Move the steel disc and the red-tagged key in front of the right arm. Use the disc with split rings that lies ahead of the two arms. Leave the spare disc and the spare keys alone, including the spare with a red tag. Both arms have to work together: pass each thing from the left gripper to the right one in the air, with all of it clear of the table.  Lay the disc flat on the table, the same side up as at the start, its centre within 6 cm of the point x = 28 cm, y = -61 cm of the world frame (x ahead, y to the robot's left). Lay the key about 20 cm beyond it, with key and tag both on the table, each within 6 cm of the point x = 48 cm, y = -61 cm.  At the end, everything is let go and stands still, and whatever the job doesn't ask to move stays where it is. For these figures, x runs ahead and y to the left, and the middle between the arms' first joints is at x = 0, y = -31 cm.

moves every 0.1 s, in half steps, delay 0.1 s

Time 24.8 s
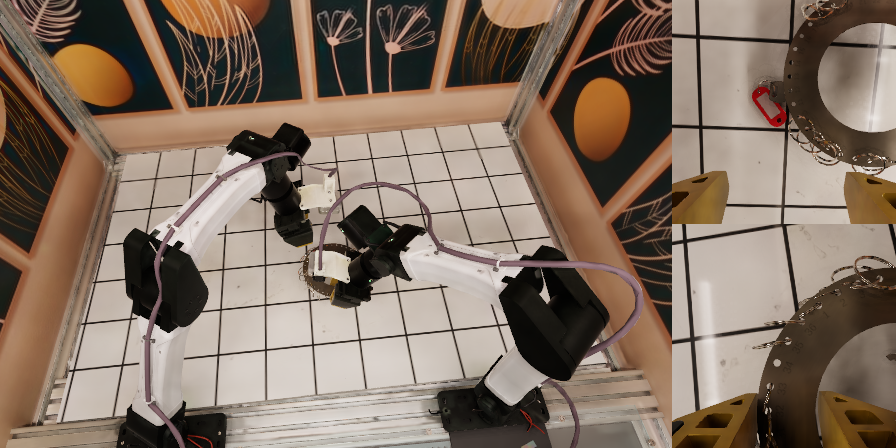C558 R495699333445584499505504600028 L479684362527596500516495401053

R575480516508532499490 L482468501510496495500
R577486518508532499490 L488482499508492495500
R579490516506532496490 L494492504511490493500
R583490514506532496490 L503504512515480491514
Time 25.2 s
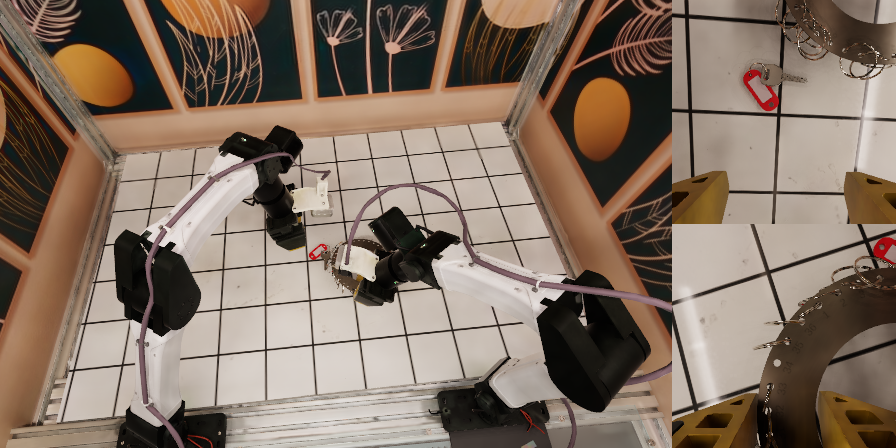C558 R508698335448585510522502598028 L476685359526597497517493402053

R585492515506534496490 L511514519519474489514
R583494510504532494490 L514514523521470490507
R583498510504530494490 L520518532523468490500
R583502510504528494490 L523520534525466490500
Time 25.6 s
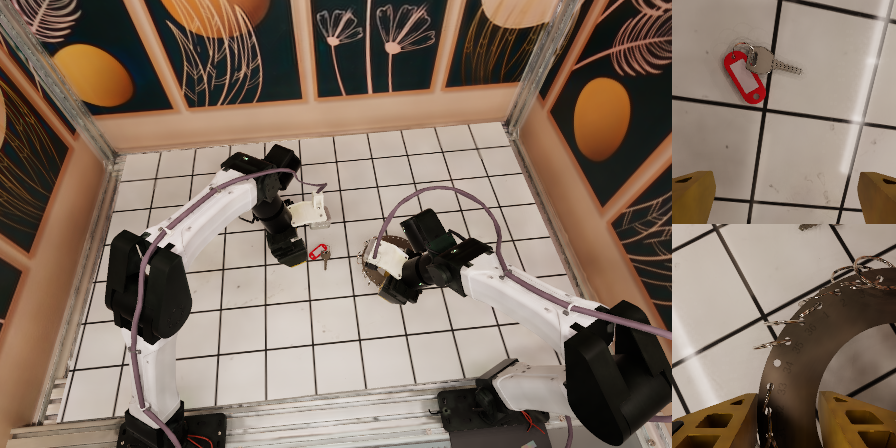C558 R522698338452586521539500592028 L474694356526597498528490405067

R582506508504526494490 L526516532527468490500
R578514504504520494490 L525510534527468490500
R574520504506514496490 L527502540527470488500
R570532501506508496490 L523484544527478488500
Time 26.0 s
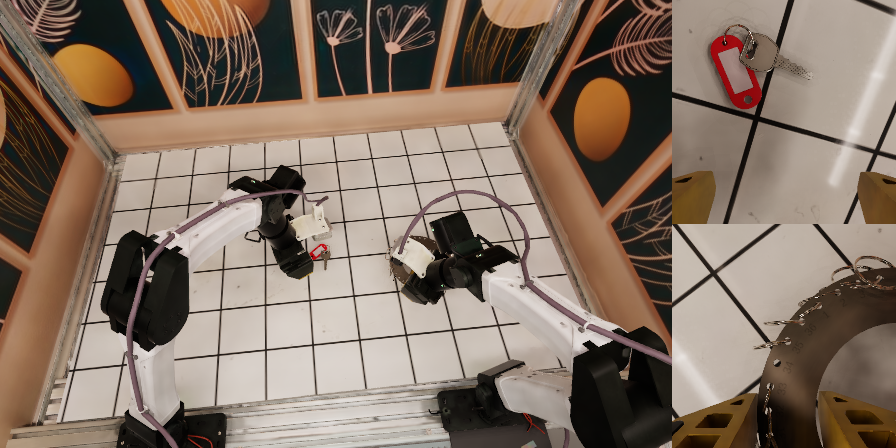C558 R535701339459587527554499584028 L475704354525597502542491410067

R560534503508500499490 L521470542525486490500
R530516506512492501490 L517460539525492492500
R517510513516488503490 L515458535523496492500
R511510515516486505490 L514458529521498494500
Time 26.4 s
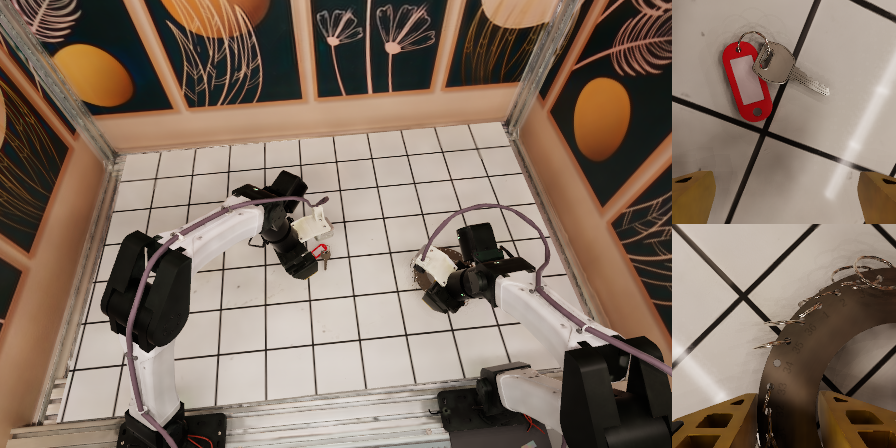C558 R547708337464589527561500579028 L477706356526596507548493413067

R515516513514488505490 L512460527519498493500
R511514513512488505490 L512460525519498493500
R505512510512486505490 L512460525518498495500
R503510510510488505490 L512460525518498495500
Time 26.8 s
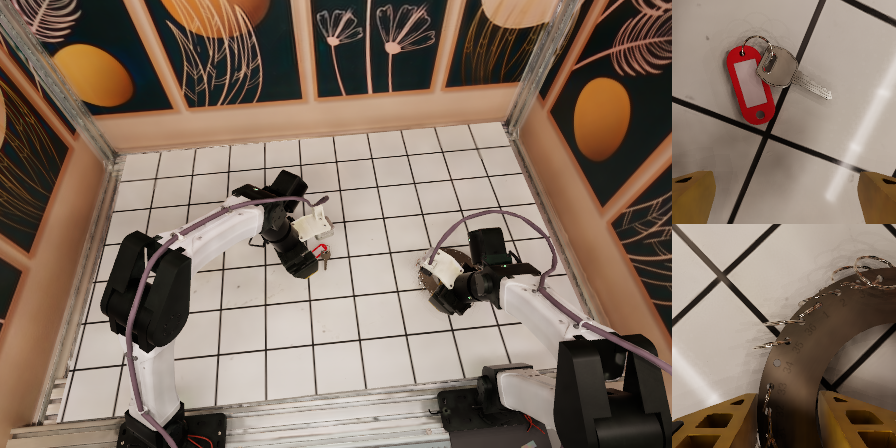C558 R550711338464588530560498580028 L477706356526596507549493413067

R504512506508488505490 L512460525518500495500
R504514502506490504490 L510460525519500493500
R504516496504490502490 L510460525519500493500
R505518492502492502490 L510460525519500493500
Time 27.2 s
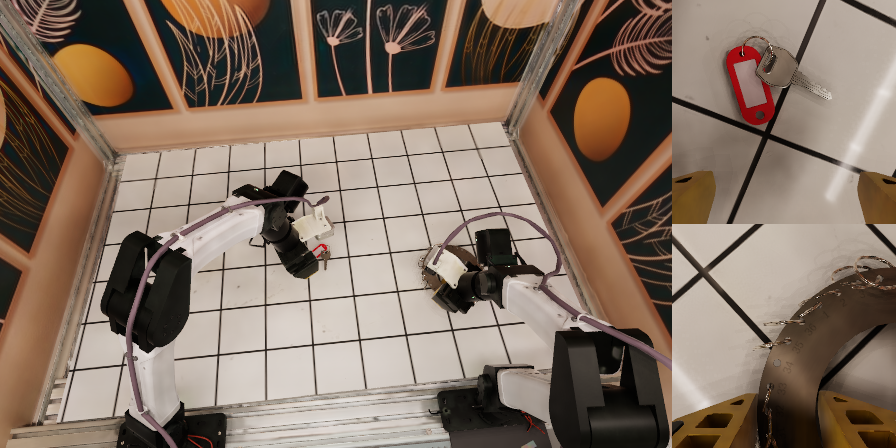C558 R552712340462587532559496581028 L477706356526596507549494413067

R503518490498492502490 L510460527519500493500
R501516488498494502490 L510460525519500493500
R499516486496494500490 L510466523516500495500
R499516484496494500490 L508474521512500497500
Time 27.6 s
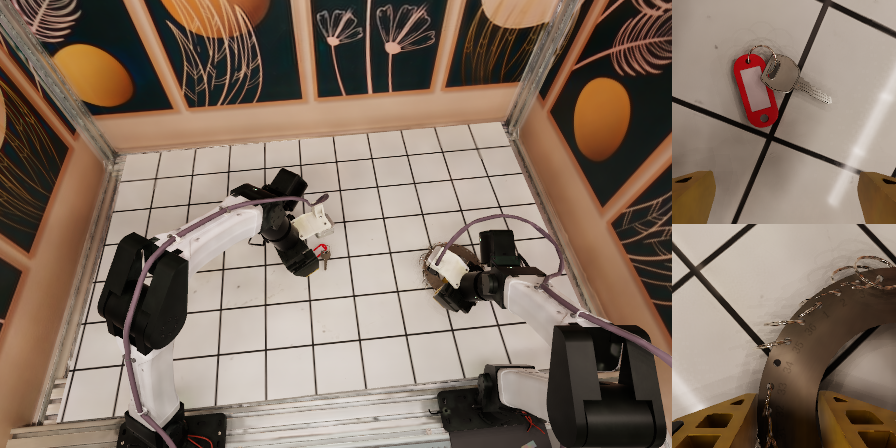C558 R553712341461585534558495581028 L477704357527596510549495413067

R499514484494494500490 L507478519512500497500
R499514484494494500490 L507478517512500497500
R499514484494494498490 L507478517512500497500
R499514484494494498490 L507478517510500497500
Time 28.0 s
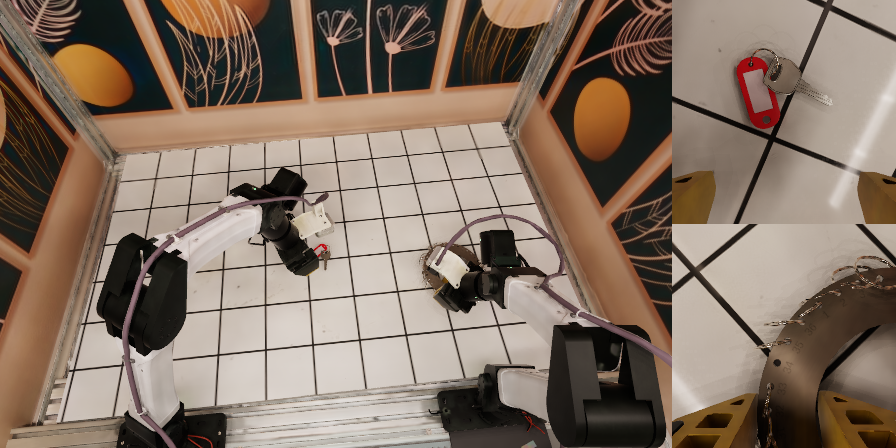C558 R553712341460585534558495581028 L477704357528596510549496413067

R499514484494494498490 L507478517510500497500
R499514484494494498490 L507478517510500497500
R499514484494494498490 L507478517510500497500
R499514484494494498490 L507478517510500497500
R499514484494494498490 L507478517510500497500
R499514486494496498490 L507478517510500497500
R501514486494496498490 L507480515510500499500
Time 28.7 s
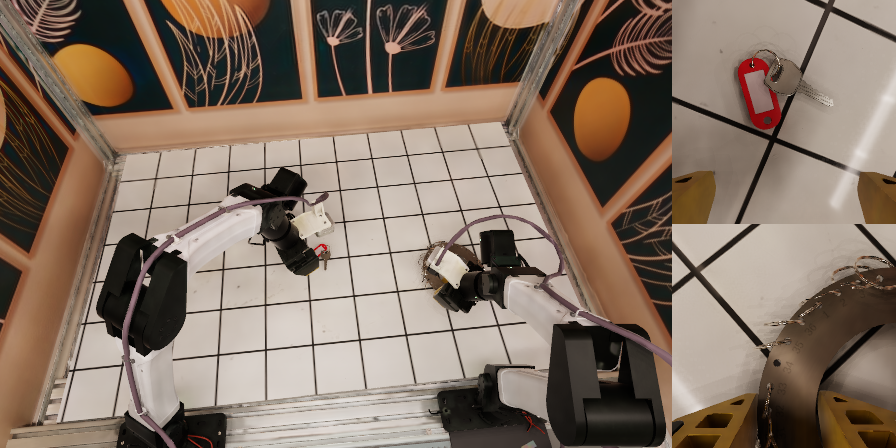C558 R553712341460585534557494582028 L477704358528595511549496413067

R501514486494498500490 L505484512508500499500
R501512484494498498490 L505490508
R501512484494498498490 L504494506
R501512484494498498490 L504494506
